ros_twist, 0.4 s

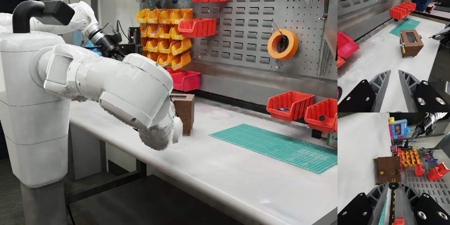R 391 -132 125, 73 67 -14, 14 5 99, 23. L 488 237 222, 34 -58 -74, -86 -51 0, 18. Camera -434 -978 471, 67 69 -28, 72 -70 0

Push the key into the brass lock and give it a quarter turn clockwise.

right_twist: {linear: {x: 0.068, y: 0.066, z: -0.021}, angular: {x: -0.09, y: -0.07, z: 0.00}}
right_gripper: {position: 0.000}
left_twist: {linear: {x: 0.000, y: 0.000, z: 0.000}, angular: {x: 0.00, y: 0.00, z: 0.00}}
left_gripper: {position: 0.018}
